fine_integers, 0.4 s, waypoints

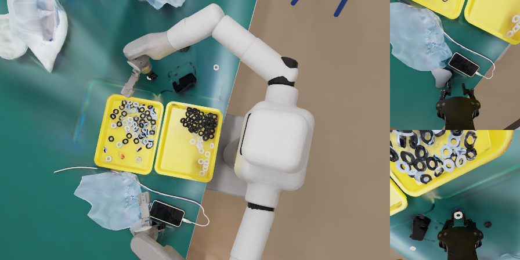R 503 -252 30, -1 0 -100, 91 -40 -1, 26. L 341 380 133, 1 0 -100, -92 -39 -1, 34. Camera 228 110 1465, 2 -11 -99, -98 -18 0
50339,-25232,3045,-26299,-17128,78,2555,34068,37999,13319,-26128,17350,-43,3433

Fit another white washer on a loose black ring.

50311,-25212,2015,-26267,-17140,50,0,34070,37992,13318,-26144,17356,-29,3484
